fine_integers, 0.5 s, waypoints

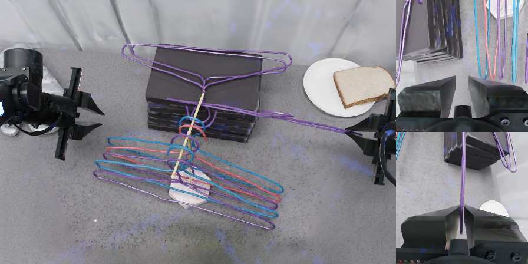R 395 -309 194, 53 46 -71, 84 -18 51, 5. L 435 187 177, 35 -50 -79, -84 21 -50, 18. Camera -3 1 872, 51 -2 -86, -1 -100 1
39461,-30895,19407,20664,19920,11794,457,43475,18720,17701,-16960,24381,-10052,1756

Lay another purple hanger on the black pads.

49986,-25657,19652,14018,16967,14001,0,36052,19194,12705,-20429,27969,-4404,1632
